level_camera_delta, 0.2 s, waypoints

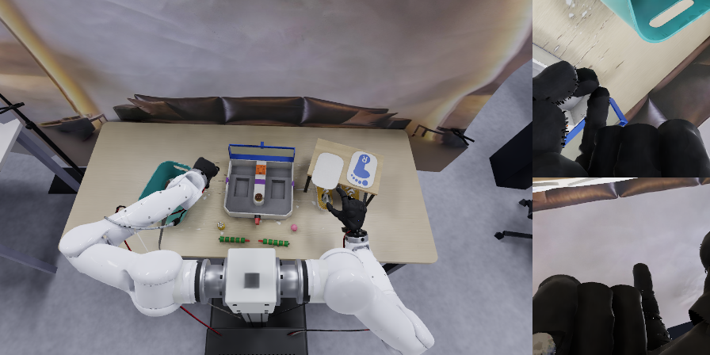R 273 1047 507, -66 22 71, -50 58 -65, 47, tips -54 -113 199, -32 -171 202, -42 -128 96, -29 -131 86, -8 -124 84. L -229 1082 598, 0 100 -1, 10 1 99, 21, tips -12 138 198, -9 162 184, -28 134 93, -16 135 89, 2 128 78. Camera 1279, 1 87 49, 100 -1 0

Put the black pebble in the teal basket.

R503496499503497511497t501498500i501501499l500500500 L464502496501500500479t500500500
